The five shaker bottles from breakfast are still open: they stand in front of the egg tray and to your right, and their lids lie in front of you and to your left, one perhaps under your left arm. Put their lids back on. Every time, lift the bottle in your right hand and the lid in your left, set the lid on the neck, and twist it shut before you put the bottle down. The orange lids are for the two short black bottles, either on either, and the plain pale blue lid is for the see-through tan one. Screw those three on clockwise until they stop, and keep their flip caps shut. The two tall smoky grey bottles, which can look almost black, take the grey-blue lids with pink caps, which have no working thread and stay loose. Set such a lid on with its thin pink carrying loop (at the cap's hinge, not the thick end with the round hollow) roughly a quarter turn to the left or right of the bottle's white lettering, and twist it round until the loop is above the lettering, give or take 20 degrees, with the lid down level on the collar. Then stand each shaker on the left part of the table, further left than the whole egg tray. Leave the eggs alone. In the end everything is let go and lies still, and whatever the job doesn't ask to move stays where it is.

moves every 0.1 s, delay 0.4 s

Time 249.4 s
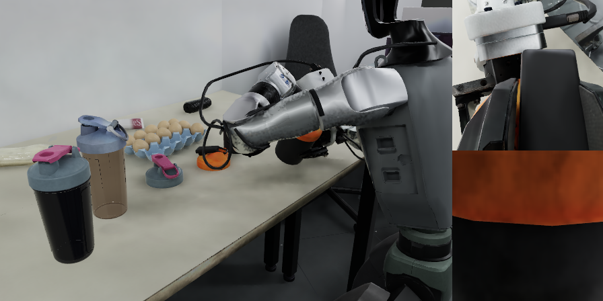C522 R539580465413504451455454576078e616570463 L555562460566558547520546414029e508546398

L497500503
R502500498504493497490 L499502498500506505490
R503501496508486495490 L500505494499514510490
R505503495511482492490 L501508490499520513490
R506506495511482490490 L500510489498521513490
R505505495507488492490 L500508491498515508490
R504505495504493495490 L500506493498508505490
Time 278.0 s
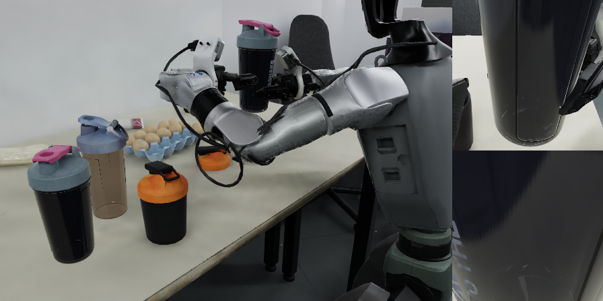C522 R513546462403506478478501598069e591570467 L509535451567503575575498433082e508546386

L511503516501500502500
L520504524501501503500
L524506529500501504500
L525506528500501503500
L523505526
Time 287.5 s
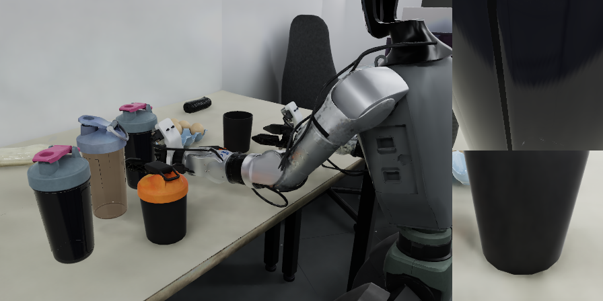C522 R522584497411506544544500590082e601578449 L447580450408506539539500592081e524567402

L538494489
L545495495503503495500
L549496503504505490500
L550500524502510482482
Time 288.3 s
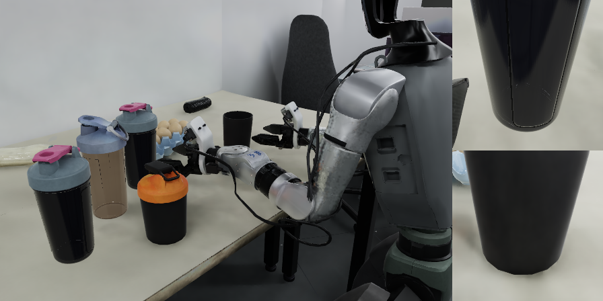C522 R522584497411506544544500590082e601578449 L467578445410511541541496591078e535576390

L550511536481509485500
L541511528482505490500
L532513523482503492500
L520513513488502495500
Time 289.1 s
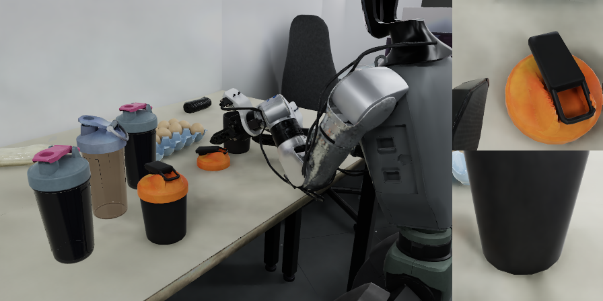C522 R522584497411506544544500590082e601578449 L496577472430552549556497583060e539571412

L504505501
L504503501
L503502501
L502501501
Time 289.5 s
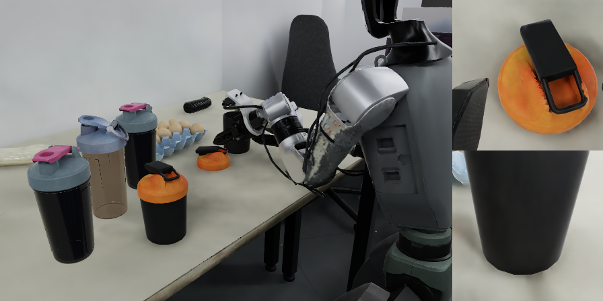C522 R522584497411506544544500590082e601578449 L497579472430554547556500583060e539571414

L502501501
hold
hold
hold
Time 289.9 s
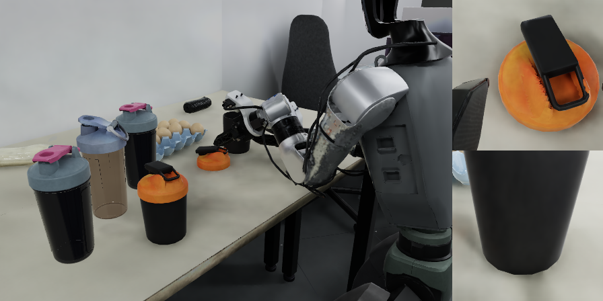C522 R522584497411506544544500590082e601578449 L497579472431555547556500583060e539570414

hold
R492504503500499501500 L494505506500494499506
R484508507 L489510512500489499506
R476510511499500502500 L481513516500485500500
R473511513 L476515514500484501500
R475510514 L475516512499487501500
R478509514499500500500 L476516510500489501500
R481507512 L479513507500493501500
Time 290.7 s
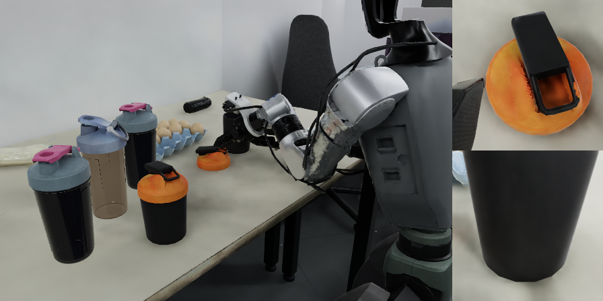C522 R518585498410505543543500590082e598577451 L496582475429556542551499586065e540569417

R482505510 L481510504500495501500
R485504508 L487505503500498501494
R487503507 L489502502500498502494
R492501504 L492498501501499502489
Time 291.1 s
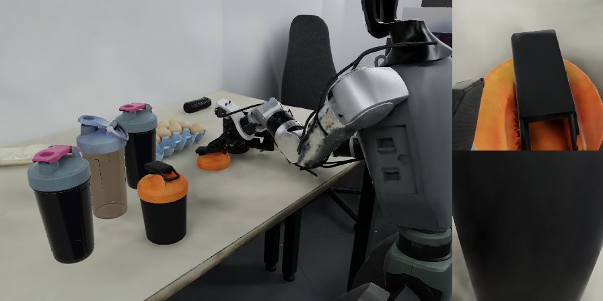C522 R509588502410505543543501590082e588574456 L490587480424557531538500592065e538563422

R495500502 L493496501501499502492
R497498501500500502460 L494494500501500502460
R497496501500500502460 L494494500501500502460
R497496501500500502460 L496494502501500502460
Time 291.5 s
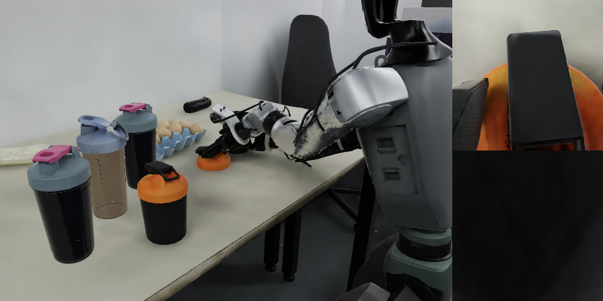C522 R504589505410505543543501590082e581570460 L487591481424558529536501593059e537560424

R497496501500500501460 L497498500500500501472
R498496501500500501460 L497498500500500501472
R498496500 L498498500500500501472
R498496500 L498498499
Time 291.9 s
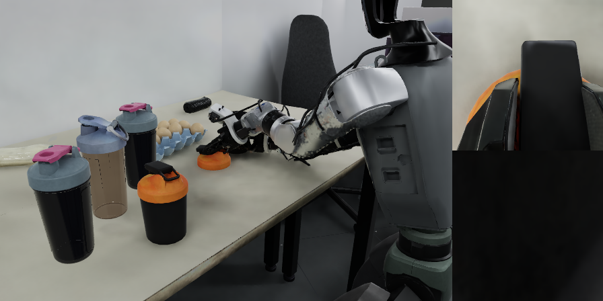C522 R504590505410505543544502590078e580568461 L486590481423557529536500593029e536560425

L498498499
L499498500
L499498500
hold
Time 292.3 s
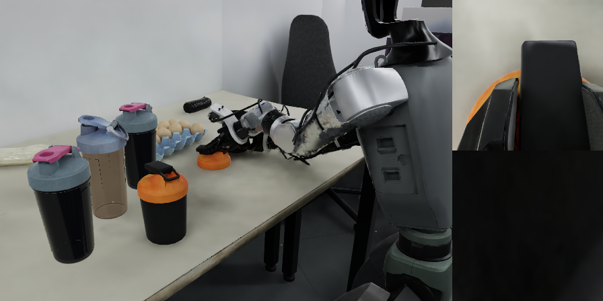C522 R503590505410505543544502590078e579568461 L486590481423557529536500593029e536560425

hold
hold
hold
R501498500 L500493500501503501490
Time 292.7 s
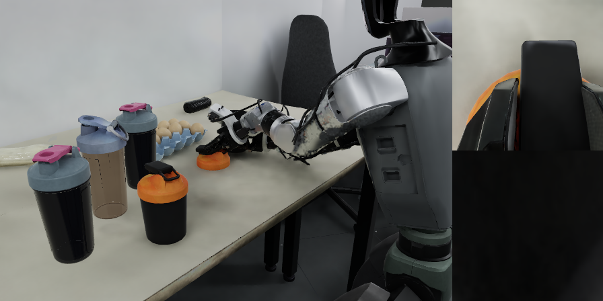C522 R503589505410504543543503590078e579568461 L486590481423557529536501593029e536560424

R501495500 L500487500501506501490
R502492499501500500490 L503482498500514503490
R503493498 L508480497499521503490
R507491495503500500490 L514479493500530504490
R510490492505500500490 L519478491501535504490
R515489488507499500490 L525480488501538505490
R517489484508499500490 L531481487502540504490
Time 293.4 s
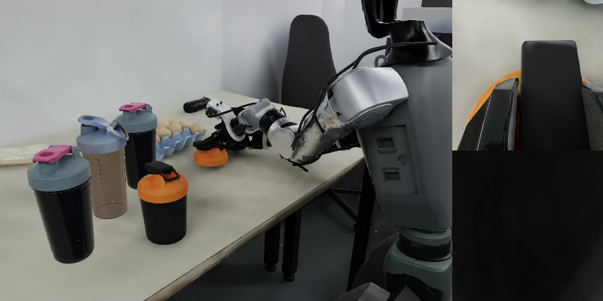C522 R503587505410503543543503590078e581569460 L484586480424554535544502590029e534562421

R522489480508499500490 L536483484502540503490
R525489477508499500490 L538483481503539502490
R529490474509499499490 L543483480504539501490
R531490472510499499490 L543482478504538501490
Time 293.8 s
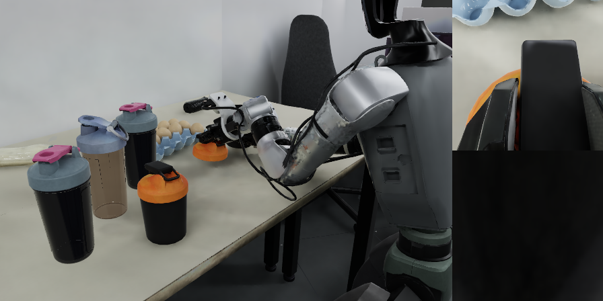C522 R507584502410501543543500590078e587573456 L488579474439549562574507567029e527567407

R534491471510500498490 L546479478506538500490
R535491470510500497490 L548478477506537500490
R534492471509500497490 L550476477507536500490
R532492473509500497490 L551472478508536501490
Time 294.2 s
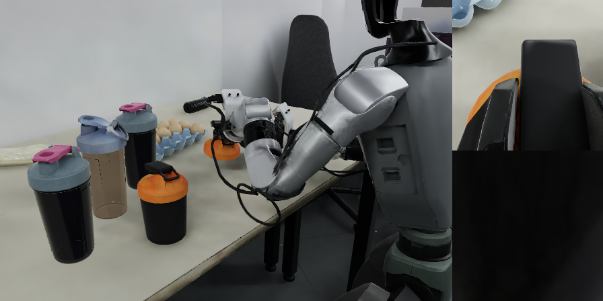C522 R516582494410498543543492590078e598577450 L499574466471547583596511527029e519565390

R529494476508500497490 L554472480508536501490
R527493478507500498490 L554473481507535501490
R524494481506500498490 L548476484507532500490
R522494482505500499490 L542479485506529500490
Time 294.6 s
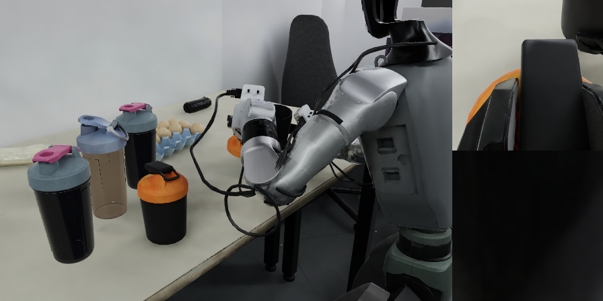C522 R529580485409497542542482589078e610578441 L516569458511543590598511482029e517558376

R514496488504500499490 L533482487505525499490
R507499493 L525486488504521499490
R503501497 L512491492502512498490
R504503498 L502496497501504498490
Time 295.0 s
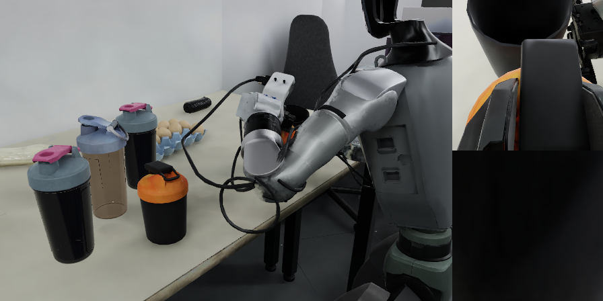C522 R537578478409496542542474587078e619575436 L535560452548537580581516444029e516554372

R504504498 L496498500
R504504498 L495498501500498498490
R503503498 L494498501500497498490
R501501499 L494498501500497498490
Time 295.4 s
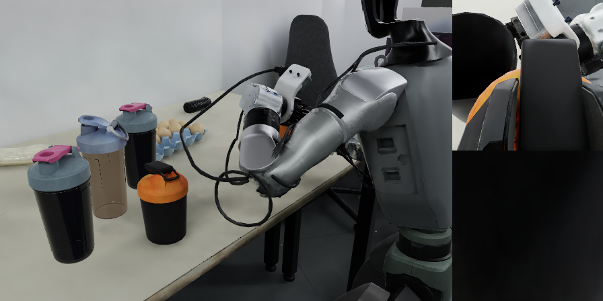C522 R539577476409494542542471586078e622574434 L545556448566534567565519426029e514553374

L495498501500498498490
L496498501
L498499500
hold
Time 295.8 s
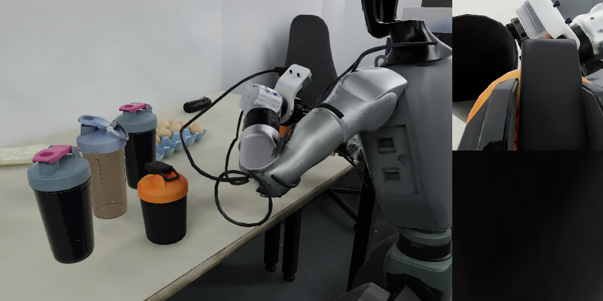C522 R540577476409495542541471586078e622573434 L545556448566534567565519426029e514553374

hold
hold
hold
R501501500 L504497513499498501490
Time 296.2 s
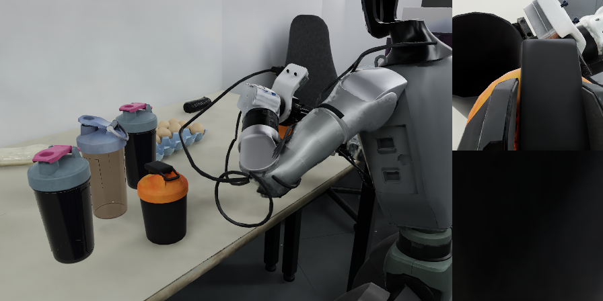C522 R540577476409495542541471586078e622573434 L544556448566533568566518427029e514554374

R501503499 L508494525497496502490
R501503499 L514494538494494503490
R501503499 L516498543491492502490
R501503499 L514501541491492502490
R501504499 L509503536490492502490
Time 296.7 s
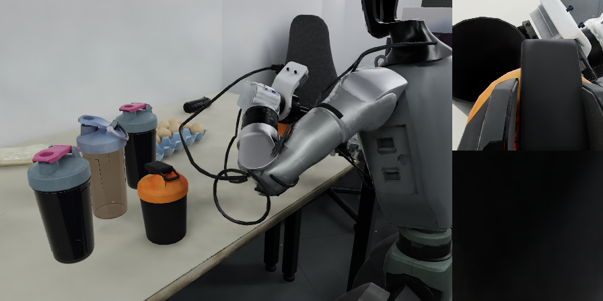C522 R540578476409495542541471586078e622573433 L544554451564533569567519429029e513553378

R500503499 L505504526492493502490
R500502499 L503503519495495502490
L500507512495494503490
L499508510495494503490
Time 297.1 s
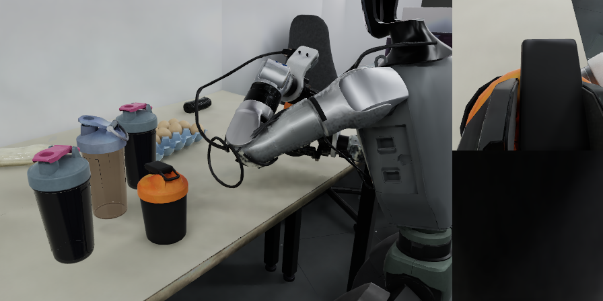C522 R540578475409495542542471586078e623573433 L550550465559538571571518432029e510551396

L499510507496493502490
L498510506498493500490
L497508502499493499490
L495505498500492498490
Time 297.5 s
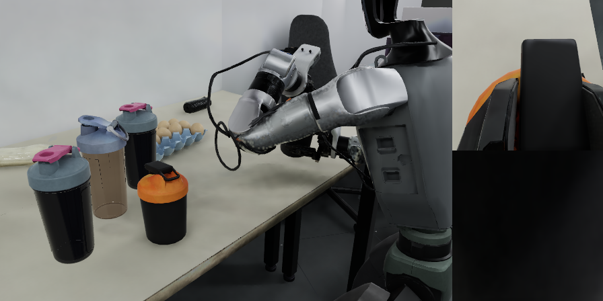C522 R540579475409495542541471586078e623573433 L551551471553544572575515436029e511549405

R500498500 L495503495501492497490
R500497500 L495503494502492496490
R499497500 L496503495505493495490
R500497500 L496503496507492495490e504516482
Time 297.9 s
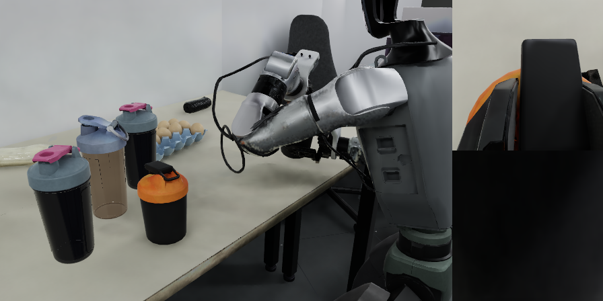C522 R540580475409496542541471586078e623573433 L550555473546546576581513443029e513551406

R500497501 L498504499508492495490e506516482
R500497501 L499505501508492495490
R499496498501492503490 L504506502507500501490
R497495495502483504490 L509506500506509508490
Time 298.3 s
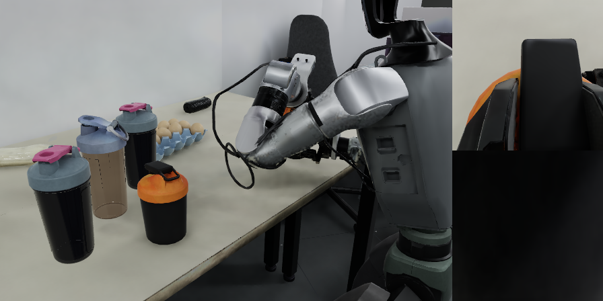C522 R540580475409497542541471587078e623573433 L548555471541540582587509452029e515557403

R496495491504474503490 L512506496505516516490
R496497488504470502490 L514508492502520518490
R498497487506468501490 L516507490501523520490
R499499486508466500490 L517508487500525520490
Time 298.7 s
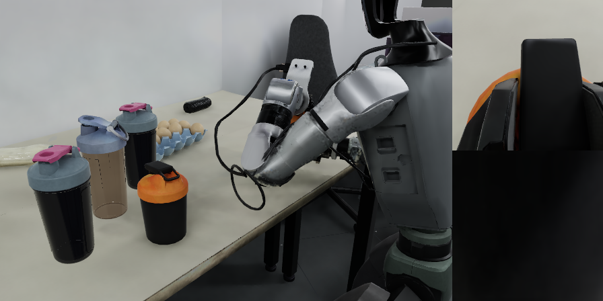C522 R541579475408495539539470587078e623573435 L547555471537529588591510459030e516561397

R501500486510466497490 L517509486500527520490
R502502487511467496490 L517509485500528520490
R504504488511469494490 L515509485499528519490
R504505489511472493490 L513509485499526517490
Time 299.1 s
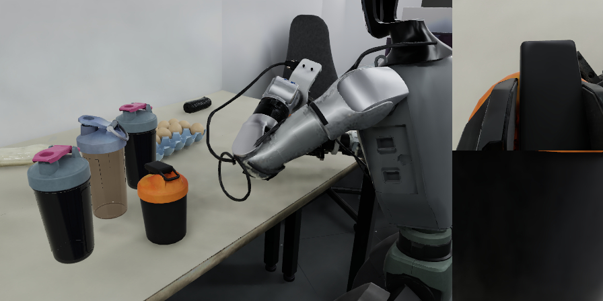C522 R539578473401491507510465593078e624572448 L549556470547534581576530443030e512555395

R506506490511476491490 L512509486499524515490
R506506492510479491490 L510507487499522514490
R505506495506486494490 L507505492500515509490
R504506496504491496490 L505503494500509505490
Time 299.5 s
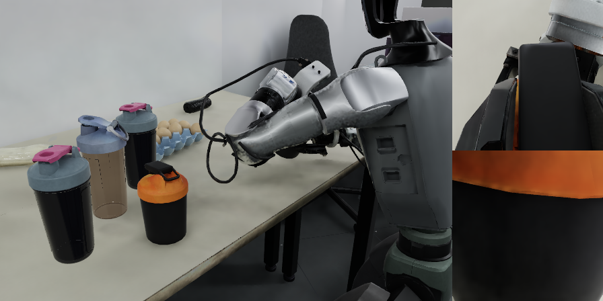C522 R539577470404495471477454586079e621570460 L553558466560545566549545425030e509549395

R504505499502496497490 L504502497500505502490
R503504499502497497490 L504500499501503502490
R502503500502497497490 L504500500501503502490
R502503500502498497490 L503499500
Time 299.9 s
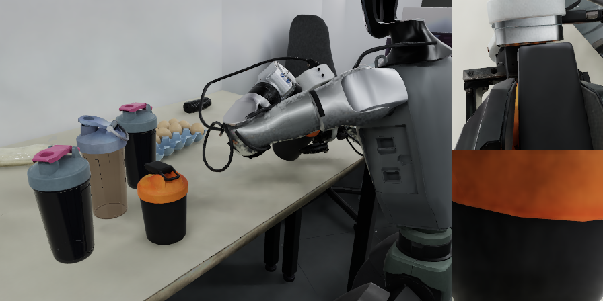C522 R540577467412503453458449575079e618567466 L554560463565553554528549417031e508546397

R502502500501498498490 L503499500
L502499500
L501498501
hold
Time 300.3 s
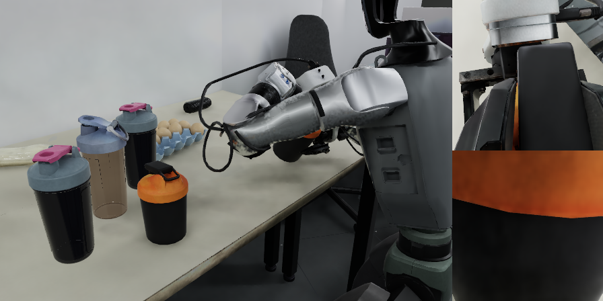C522 R540578467413505451456449574079e618567466 L555561462566555552526548416031e508546397

hold
hold
hold
hold
